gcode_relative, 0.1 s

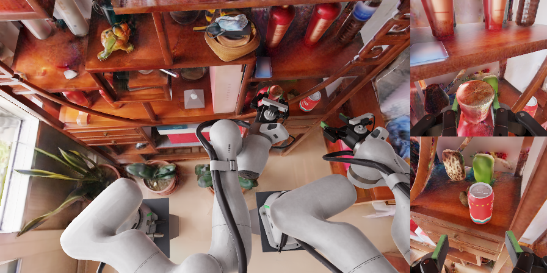R 338 -530 139, 83 30 -47, 34 -94 0, 83. L 402 -274 281, 89 -42 -14, -43 -90 1, 43. Camera -38 1 1122, 32 -1 -95, -6 -100 -1

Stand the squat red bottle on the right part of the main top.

T1 G91 G1 X0.0 Y0.0 Z0.0 A0.0 B0.0 C0.0 S82.5
T2 G91 G1 X7.6 Y-3.3 Z-0.2 A-0.1 B-0.1 C0.1 S3.7
